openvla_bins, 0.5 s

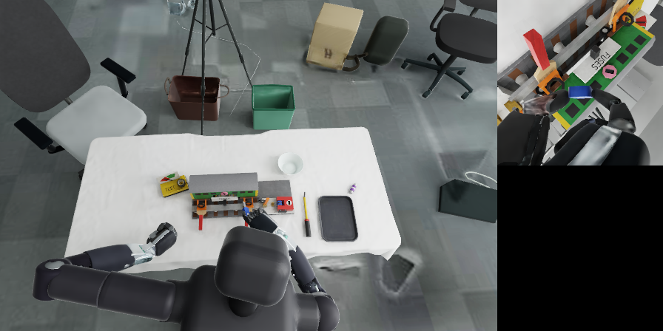R -5 192 1121, -51 -45 73, -68 -31 -67, 26, tips 17 17 127, 21 74 147, 6 39 86, -11 34 83, -29 33 81. L -316 238 1072, -18 -45 87, 98 -19 11, 28, tips -35 9 128, -33 69 144, -11 34 85, 6 36 82, 22 39 80. Camera 1197, 2 -46 -89

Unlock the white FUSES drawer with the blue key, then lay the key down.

170 150 133 146 164 101 0 128 128 128 128 128 128 128 128 128 128 128 128 128 128 128 128 128 128 128 128 128 90 128 128 128 128 128 128 128 128 128 128 128 128 128 128 128
